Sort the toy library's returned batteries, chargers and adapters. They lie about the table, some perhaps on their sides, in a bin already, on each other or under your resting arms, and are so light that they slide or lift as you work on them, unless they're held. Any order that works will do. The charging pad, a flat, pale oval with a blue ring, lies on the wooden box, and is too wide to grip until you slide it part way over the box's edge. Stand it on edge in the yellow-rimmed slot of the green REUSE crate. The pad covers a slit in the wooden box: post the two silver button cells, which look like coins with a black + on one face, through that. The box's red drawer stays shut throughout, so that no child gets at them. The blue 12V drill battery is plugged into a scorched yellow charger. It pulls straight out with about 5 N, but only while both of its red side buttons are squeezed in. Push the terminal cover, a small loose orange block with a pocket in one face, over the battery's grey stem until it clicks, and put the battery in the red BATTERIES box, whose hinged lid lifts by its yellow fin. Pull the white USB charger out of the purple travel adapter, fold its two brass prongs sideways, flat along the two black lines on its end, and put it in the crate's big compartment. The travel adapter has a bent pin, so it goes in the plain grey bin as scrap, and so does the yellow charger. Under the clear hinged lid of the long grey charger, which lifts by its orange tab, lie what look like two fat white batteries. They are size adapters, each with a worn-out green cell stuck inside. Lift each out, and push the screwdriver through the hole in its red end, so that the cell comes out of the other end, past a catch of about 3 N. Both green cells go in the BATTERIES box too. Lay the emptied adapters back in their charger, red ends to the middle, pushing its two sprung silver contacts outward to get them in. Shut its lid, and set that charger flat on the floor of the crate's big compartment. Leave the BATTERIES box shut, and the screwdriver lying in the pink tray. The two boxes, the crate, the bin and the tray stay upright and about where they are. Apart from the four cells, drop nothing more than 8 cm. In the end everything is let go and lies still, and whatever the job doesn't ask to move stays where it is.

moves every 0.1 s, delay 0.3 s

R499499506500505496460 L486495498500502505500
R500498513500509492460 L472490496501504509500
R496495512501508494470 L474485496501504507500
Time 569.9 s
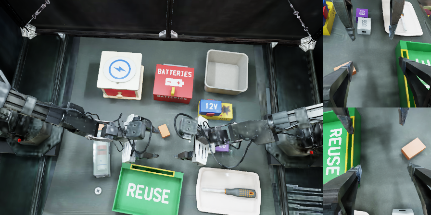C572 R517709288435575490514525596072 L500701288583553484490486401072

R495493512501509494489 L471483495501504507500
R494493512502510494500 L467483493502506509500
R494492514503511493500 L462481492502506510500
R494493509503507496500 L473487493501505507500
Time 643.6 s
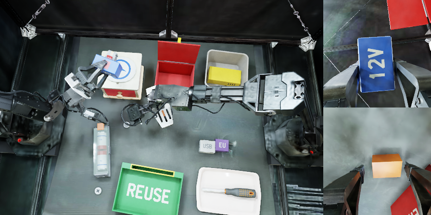C572 R502726322506600499466503594063 L463664335579491561499599516047

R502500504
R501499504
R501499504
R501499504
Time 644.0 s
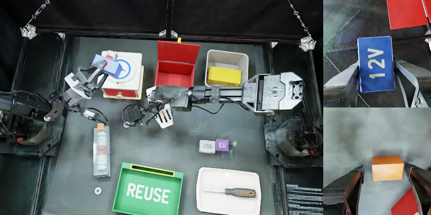C572 R502727322506600499466503594063 L463664335579491561499599516047

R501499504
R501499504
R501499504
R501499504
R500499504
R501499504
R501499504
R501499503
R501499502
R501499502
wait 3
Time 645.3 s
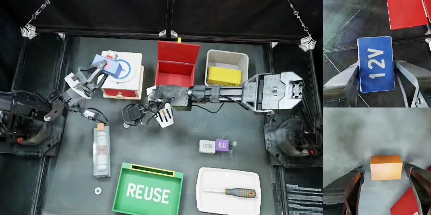C572 R502728323506600499466503594063 L463664335579491561499599516047

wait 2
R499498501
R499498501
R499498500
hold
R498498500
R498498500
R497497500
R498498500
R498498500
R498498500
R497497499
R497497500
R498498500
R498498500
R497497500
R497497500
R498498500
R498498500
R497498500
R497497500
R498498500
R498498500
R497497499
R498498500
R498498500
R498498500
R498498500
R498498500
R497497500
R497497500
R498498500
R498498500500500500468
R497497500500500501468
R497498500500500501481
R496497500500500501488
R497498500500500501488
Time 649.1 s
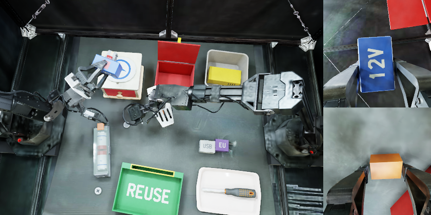C572 R503728323507600499466503594047 L463665335579491561499599516047

R497498500500500501488
R497497500
R497498500
R497498500
R497497499
R498498500
R497498499
R498484500
R499471499
R500458497499499504490
R500450495499498508490
R500458495499498508490
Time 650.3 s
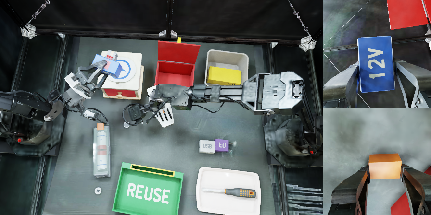C572 R503727323508600499466504594043 L463665335579491561499599516047

R508463492498498509490 L509498491501503499490
R513463489497496511490 L517496483503505499490
R513462488497496513490 L523494477504506499490
R514463487496496514490 L527493472505508499490
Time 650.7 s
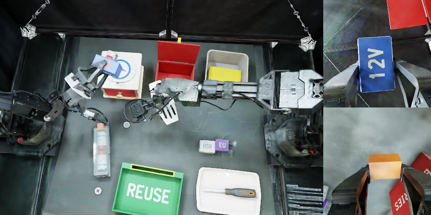C572 R504714322502600498464503593043 L463665335579491561499599516047

R516466487496496514490 L530491470506508499490
R516465486496496514490 L532491468506509499490
R510477490497498509490 L522492477504506499490
R510477490497498509490 L522492477504506499490
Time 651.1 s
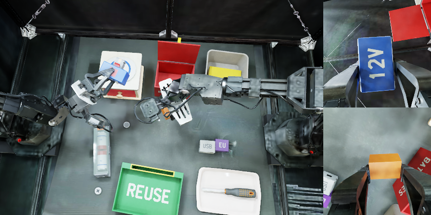C572 R509703317488599494458500591043 L470664328583489555500598521047

R514475489496497510490 L525492474505507499490
R515467486496496513490 L530491468506509498490
R510478490497498509490 L522491476504507498490
R510480490497498509490 L522491476504507498490
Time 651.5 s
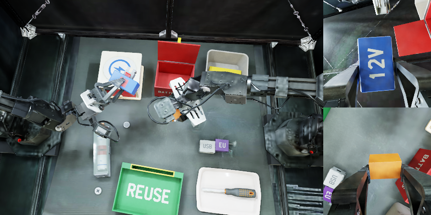C572 R513695314477597491455498589043 L476663321586487549501597525047

R513477488496496510490 L525491472505508499490
R515470487496496512490 L530491466506509499490
R510480491496498508490 L521493475504507499490
R510481490496498508490 L522492476504507499490
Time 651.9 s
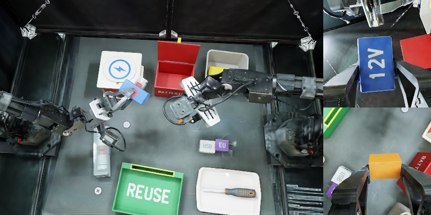C572 R519685310464592486450494587043 L485662312590483540504595531047

R512478488496497510490 L525492472505508499490
R515471486495496512490 L530491467506509499490
R509482490496498508490 L520491474504507499490
R510482490496498507490 L521491474504507499490
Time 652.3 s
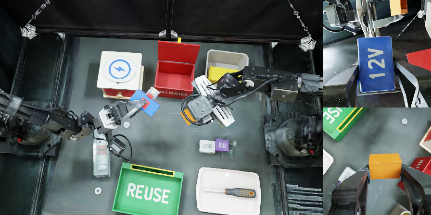C572 R523677307456588482448491585043 L491661305593482533506594535047

R512479488496497509490 L525490472505508498490
R515473486495496511490 L529488466506509498490
R510483490495497507490 L520490475504506498490
R510483490495497507490 L520490475503507498490
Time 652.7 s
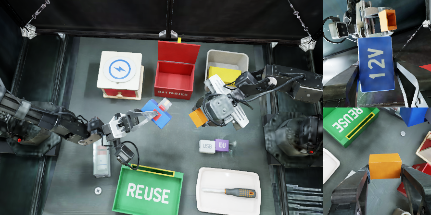C572 R528667302444580477445485582043 L500660296595480523509591540047

R512480488495496508490 L524488472504508498490
R514474486494496510490 L528487466506509499490
R508484490495497506490 L519488475504506498490
R507485489495497506490 L517488476503506498490
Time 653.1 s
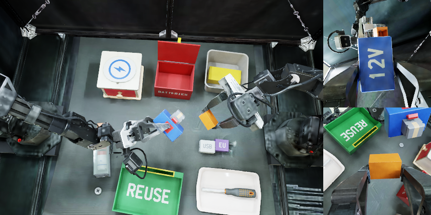C572 R533659298436571472443480580043 L508659287597479514513589544047

R507484489495497507490 L518488476503506498490
R508482488495497507490 L518487475504507498490
R506486489495497506490 L516487477503506498490
R502493493496498503490 L510488484502504498490
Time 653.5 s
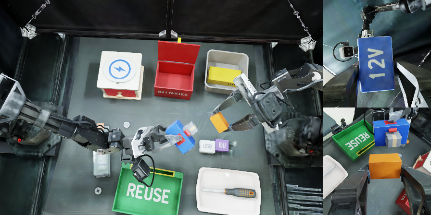C572 R537650294429562467442476578043 L515659280598479506516586548047

R495501493496498501490 L504488489501502498490
R490505493497499499490 L501490493
R489506492497499499490 L500489495
R488508491497499499490 L500489495499501497490
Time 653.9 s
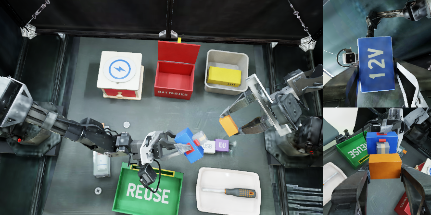C572 R540644291425555463442472576043 L519658275598479501518585550047

R488508492496499498490 L500489495
R488508492497499498490 L499488495499501497490
R489508492497499499490 L499487495499501497490
R491508493497499498490 L499487495500501497490
